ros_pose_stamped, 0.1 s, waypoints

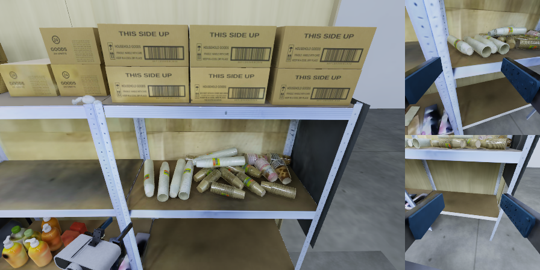R 303 -333 -29, 95 17 -27, 17 -98 0, 77. L 536 313 87, 95 -26 -15, -26 -97 1, 78. Base. Head 0 26. Camera 51 -2 696, 89 1 -45, 2 -100 0
right_pose: {position: {x: 0.3028, y: -0.3330, z: -0.0289}, orientation: {x: -0.792, y: -0.071, z: -0.604, w: 0.051}}
right_gripper: {position: 0.0768}
left_pose: {position: {x: 0.5359, y: 0.3135, z: 0.0869}, orientation: {x: 0.752, y: -0.098, z: 0.645, w: 0.088}}
left_gripper: {position: 0.0784}
base: {forward: 0.0000, left: 0.0000, turn_left: 0.000}
head: {pan: 0.000, tilt: 0.460}

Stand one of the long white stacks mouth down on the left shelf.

right_pose: {position: {x: 0.3024, y: -0.3330, z: -0.0291}, orientation: {x: -0.792, y: -0.068, z: -0.604, w: 0.050}}
right_gripper: {position: 0.0764}
left_pose: {position: {x: 0.5359, y: 0.3137, z: 0.0865}, orientation: {x: 0.753, y: -0.098, z: 0.645, w: 0.087}}
left_gripper: {position: 0.0768}
base: {forward: 0.0123, left: -0.0089, turn_left: 0.000}
